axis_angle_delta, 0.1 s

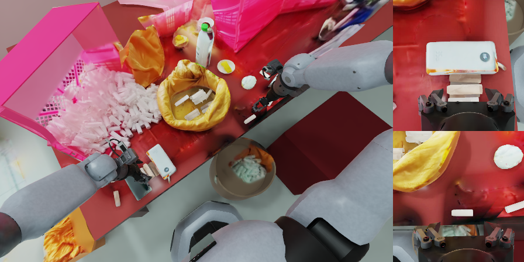R 356 -512 153, 17 0 -98, -1 -100 0, 85. L 442 46 50, 1 -30 -95, -100 -1 0, 81. Camera 173 -32 907, 31 -23 -92, -59 -81 0

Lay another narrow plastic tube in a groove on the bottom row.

right position: 0.0 0.0 0.0; gripper: 8.5
left position: -0.1 -0.2 1.5; rotation: -0.75 -0.15 -0.64 0.4; gripper: 8.1
